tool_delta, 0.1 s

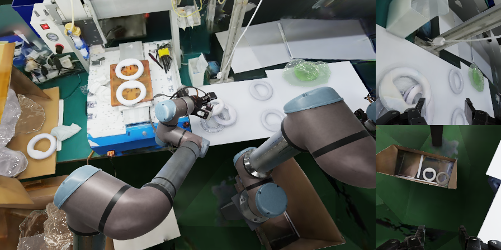R 750 858 371, 1 100 0, -52 0 85, 52. L 107 845 525, 64 57 51, 63 -77 8, 60. Camera 1033, 0 91 42, 100 0 0

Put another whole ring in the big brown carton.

R500500500500500500501 L503498562526486527500
